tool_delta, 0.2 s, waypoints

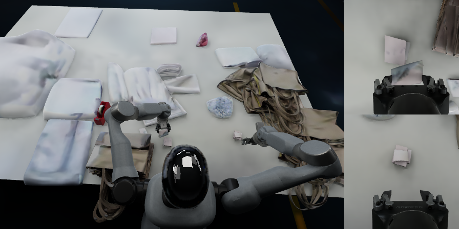R 543 1201 549, 2 97 25, 100 -1 -3, 68. L -46 1277 673, -1 100 0, -100 -1 -10, 68. Camera 1343, 1 84 55, 100 -2 0

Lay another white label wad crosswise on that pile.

R500501500501500499501 L516486505501500507496
